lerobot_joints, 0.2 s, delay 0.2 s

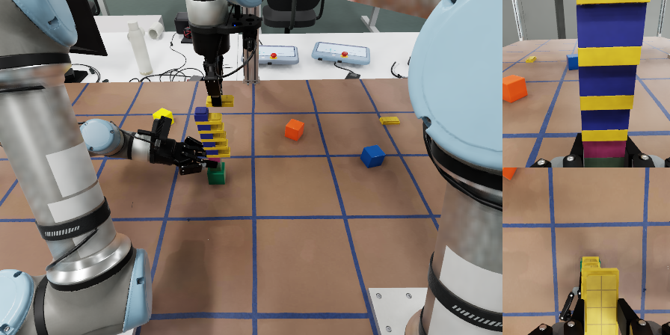R joints 124 -72 76 -95 -91 124, 454 83 289, 0 0 -100, -100 0 0, 31. L joints -73 -115 -126 -74 22 139, 459 110 80, 1 -96 -26, -100 -1 -1, 32. Camera -138 6 668, 69 0 -72, -1 -100 -1
{"right_j1.pos": 123.8, "right_j2.pos": -71.9, "right_j3.pos": 75.6, "right_j4.pos": -94.7, "right_j5.pos": -91.2, "right_j6.pos": 124.0, "right_grip.pos": 35, "left_j1.pos": -73.3, "left_j2.pos": -115.5, "left_j3.pos": -126.5, "left_j4.pos": -73.9, "left_j5.pos": 22.0, "left_j6.pos": 138.6, "left_grip.pos": 36}

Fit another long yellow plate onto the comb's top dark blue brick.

{"right_j1.pos": 126.2, "right_j2.pos": -67.7, "right_j3.pos": 71.1, "right_j4.pos": -94.4, "right_j5.pos": -91.2, "right_j6.pos": 125.7, "right_grip.pos": 0, "left_j1.pos": -73.3, "left_j2.pos": -115.5, "left_j3.pos": -126.5, "left_j4.pos": -73.9, "left_j5.pos": 22.0, "left_j6.pos": 138.6, "left_grip.pos": 0}
